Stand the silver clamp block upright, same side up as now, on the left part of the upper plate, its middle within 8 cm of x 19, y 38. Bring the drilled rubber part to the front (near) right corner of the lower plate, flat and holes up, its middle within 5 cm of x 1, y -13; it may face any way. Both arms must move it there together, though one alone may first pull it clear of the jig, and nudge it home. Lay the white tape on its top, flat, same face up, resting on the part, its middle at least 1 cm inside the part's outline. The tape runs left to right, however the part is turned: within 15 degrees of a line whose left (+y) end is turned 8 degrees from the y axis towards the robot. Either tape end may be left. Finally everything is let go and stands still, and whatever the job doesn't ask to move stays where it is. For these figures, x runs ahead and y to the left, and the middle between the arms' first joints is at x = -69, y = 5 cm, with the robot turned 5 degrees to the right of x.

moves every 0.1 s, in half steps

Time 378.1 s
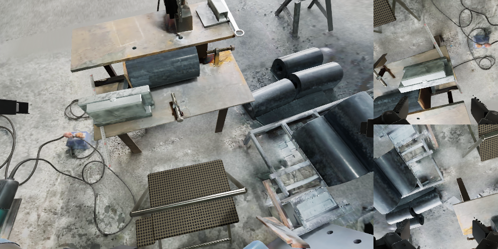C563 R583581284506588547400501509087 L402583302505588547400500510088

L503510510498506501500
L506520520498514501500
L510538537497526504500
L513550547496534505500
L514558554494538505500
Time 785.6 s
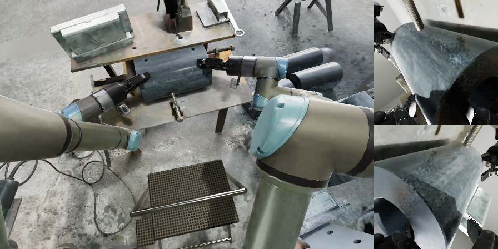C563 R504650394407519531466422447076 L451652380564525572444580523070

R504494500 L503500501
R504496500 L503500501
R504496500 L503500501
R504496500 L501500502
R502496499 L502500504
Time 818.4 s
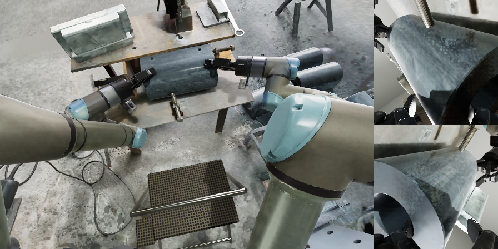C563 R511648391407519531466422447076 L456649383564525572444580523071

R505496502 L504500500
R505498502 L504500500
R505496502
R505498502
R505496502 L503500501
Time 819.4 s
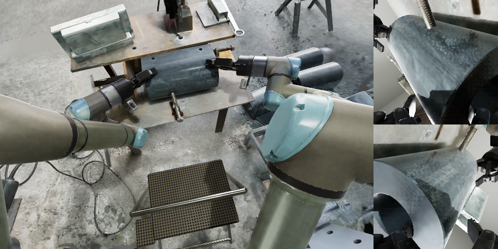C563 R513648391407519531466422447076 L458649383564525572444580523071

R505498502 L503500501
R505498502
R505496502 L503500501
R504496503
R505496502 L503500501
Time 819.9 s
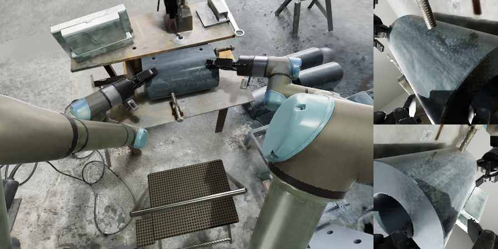C563 R513648391407519531466422447076 L458649383564525572444580523071

R505496502
R505498502 L503500501
R504498503
R505498502 L503500501
R505498502
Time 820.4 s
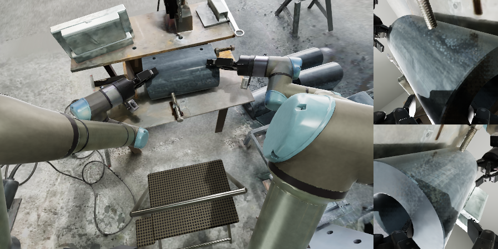C563 R514648392407519531466422447076 L459649383564525572444580523071

R505498502 L503500501
R505496502 L503500501
R505496502
R505496502 L503500501
R505498502 L503500501
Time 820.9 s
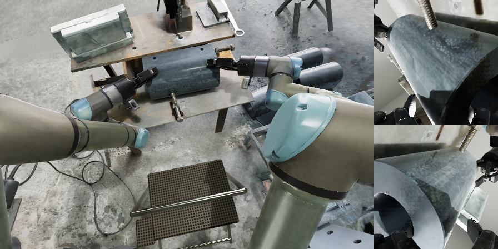C563 R514648391407519531466422447076 L459649383564525572444580523071

R505496502 L504500503
R505498502
R505496502
R504498503 L503500501
R505498502
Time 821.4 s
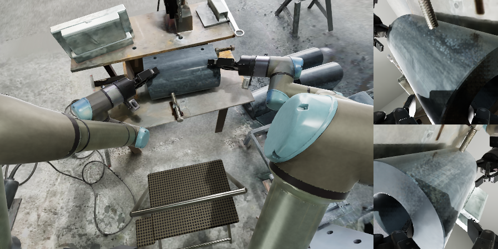C563 R515648392407519531466422447076 L459649384564525572444580523071

R505498502 L503500501
R504498500 L503500501
R504496500
R505498502 L503500501
R504498503 L503500501
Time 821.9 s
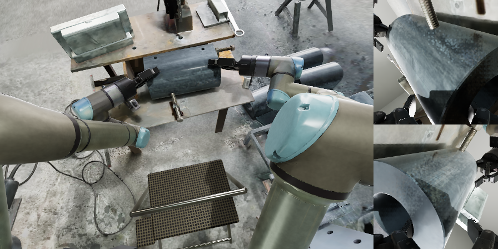C563 R515648392407519531466422447076 L460649384564525572444580523071

R505498502
R505498502 L503500501
R504498500 L503500501
R504498500
R505498502 L503500501
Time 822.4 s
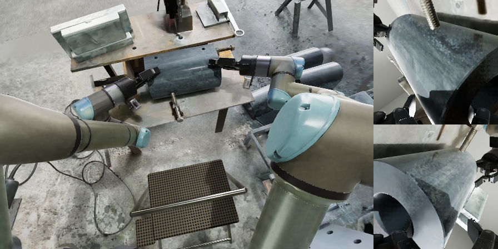C563 R516648392407519531466422447076 L460649384565525572444580523071

R505498502 L503500501
R505496502
R505498502 L503500501
R504498500
R505498502 L503500501
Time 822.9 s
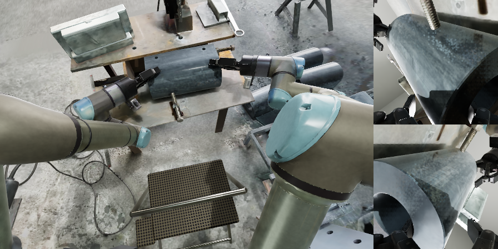C563 R516648392407519531466422447076 L461649384564525572444580523071

R504498500
R503498501
R503498501 L503500501
hold
R503498501
hold
R503500501
hold
L501500502
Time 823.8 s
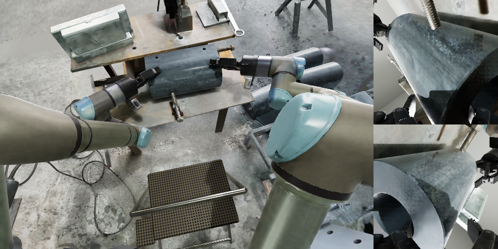C563 R516648392407519531466422447076 L461649384564525572444580523071

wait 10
R500498500
L502500499
R503498501
R503496501 L504500498
R503496501 L504500498
R504496500 L504500500
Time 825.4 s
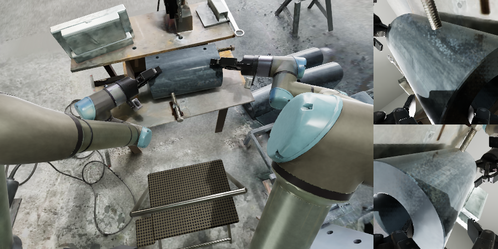C563 R517648392407519531466422447076 L462649384565525572444580523071

R504496500
R504496500 L504500500
R503498501
R503496501 L503500501
R503498501 L503500501
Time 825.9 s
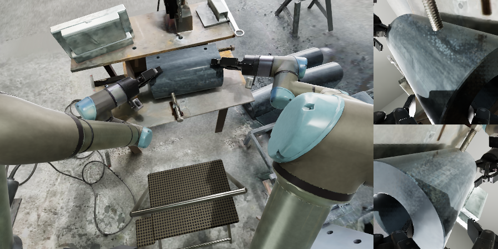C563 R518648392407519531466422447076 L462649384565525572444580523071

R504498500
R504496500 L503500501
R504496500 L503500501
R503496501 L504500503
R503498501
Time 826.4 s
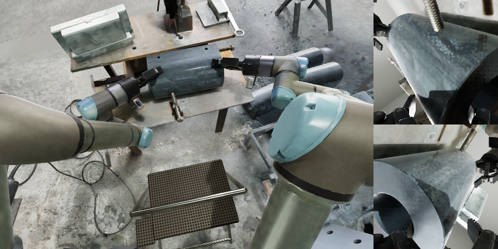C563 R519648392407519531466422447076 L463649385565525572444580523071

R503496501
R503498501 L503500501
R504498500
R504498500 L505500502
R504498500
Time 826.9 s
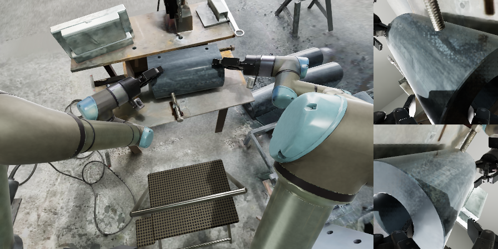C563 R519648392407519531466422447076 L464649385564525572444580523071

R504498500
L503500501
R503496501
R503496501 L503500501
R503498501 L503500501
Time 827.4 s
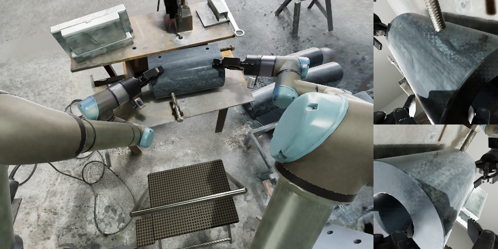C563 R520648392407519531466422447076 L464650385564525572444580523071

R504498500 L504500500
R504498500 L505500502
R504498498 L504500500
R502496499 L503500501
R502498499 L503500501
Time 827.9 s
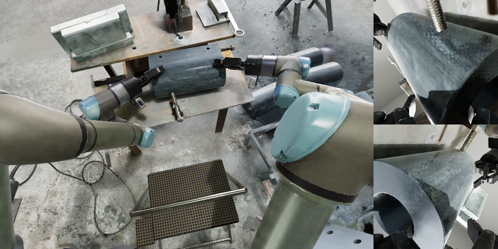C563 R521648392407519531466422447076 L465650385564525572444580523071

R502498499
R504498500 L503500501
R502498499 L504500500
R504498500 L504500500
R503498501 L504500500
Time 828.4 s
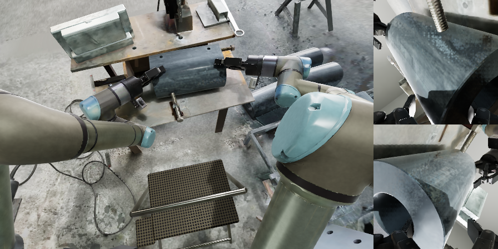C563 R521648392407519531466422447076 L466650385564525572444580523071

R502498499 L503500501
R502496499 L504500503
R502498499
R502498499 L504500500
R502498499
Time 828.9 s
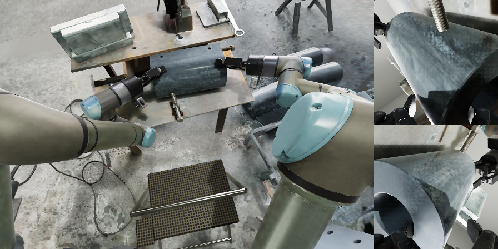C563 R522648391407519531466422447076 L466650386564525572444580523071

R502498499 L504500500
R502498499
R503498501 L504500500
R503498501 L504500500
R503498501 L505500502
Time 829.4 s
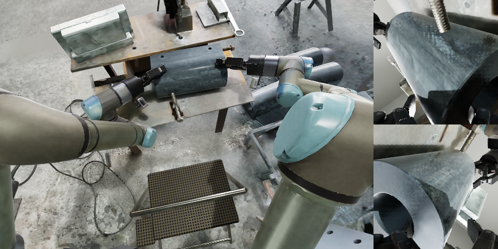C563 R523648391407519531466422447076 L467650386564525572444580523071

R502498499
R502498499
R502498499 L503500501
R502498499 L504500500
R504498498 L504500500
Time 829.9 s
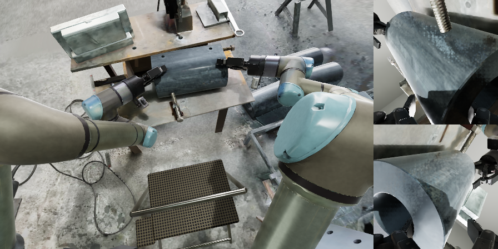C563 R523648391407519531466422447076 L467650386564525572444580523071

L504500500
R502498499
R503498501 L503500501
L503500501
R503498501 L505500502
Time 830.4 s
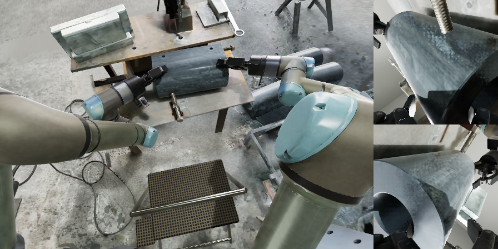C563 R524648391407519531466422447076 L468650386564525572444580523071

R502498499
R502498499
R502498499
L503500501
hold
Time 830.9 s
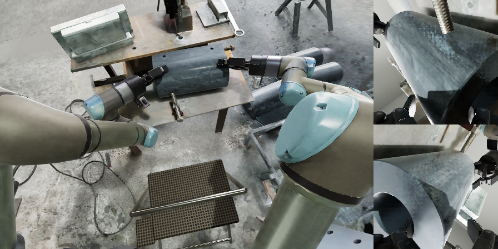C563 R524648391407519531466422447076 L469650386564525572444580523071

R502498499 L501498502
hold
R499500498
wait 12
L501498502
hold
R500498500 L503498501
R502498499 L504500500
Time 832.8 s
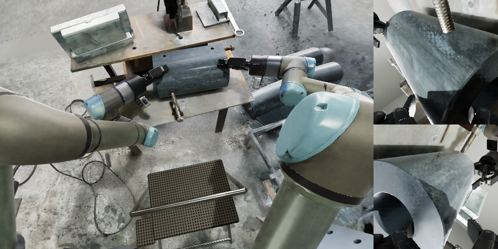C563 R525648391407519531466422447076 L469650386564525572444580523071

L504500500
R502498499 L506500499
R502498499 L504500500
L504500500
R502498499 L504500500
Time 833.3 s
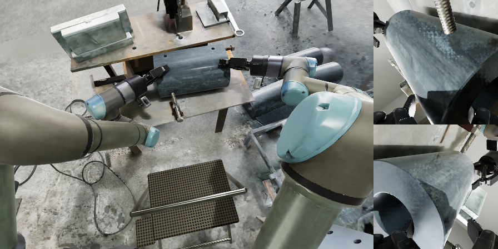C563 R526648391407519531466422447076 L470650387564525572444580523071

R502498499 L504500500
R502498499 L504500500
R502498499
L503500501
R502498499 L504500500
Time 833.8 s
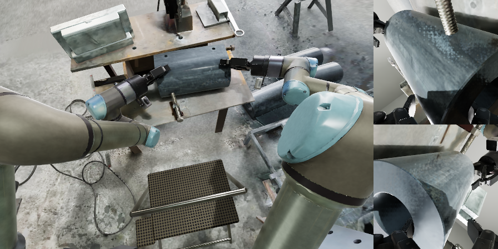C563 R526648391407519531466422447076 L470650387564525572444580523071

L504500500
R502498499 L504500500
hold
R502498499 L503500501
L503500501
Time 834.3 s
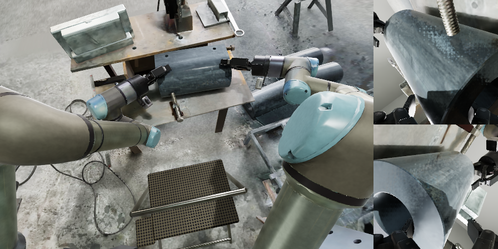C563 R527648391407519532466422447076 L471650387564525572444580523071

R502498499
L503500501
L503500501
R502498499 L503500501
L504500500
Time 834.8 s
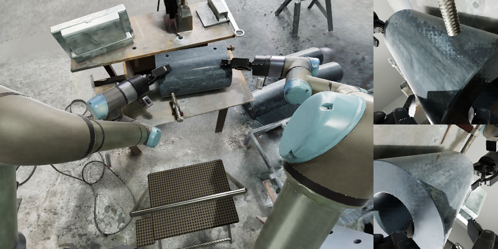C563 R528648391407519532466422447076 L471650387564525572444580523071

R502498499 L504500500
L503500501
R500498500 L503500501
R500498500 L503500501
R502498499 L504500500
